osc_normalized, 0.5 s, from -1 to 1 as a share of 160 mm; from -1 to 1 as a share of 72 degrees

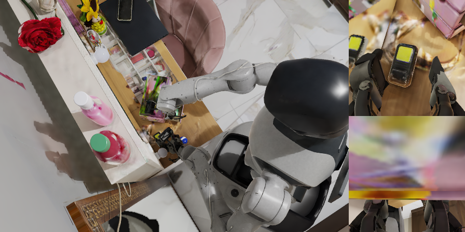R 451 40 66, -8 -3 -100, 33 -94 0, 44. L 436 175 48, 82 -10 -57, -24 -95 -18, 60. Camera 285 322 1508, 10 -18 -98, -88 -48 0

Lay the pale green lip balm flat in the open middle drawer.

[0.000, 0.000, 0.000, 0.000, 0.000, 0.000, 0.02, 0.000, 0.000, 0.000, 0.000, 0.000, 0.000, 0.00]
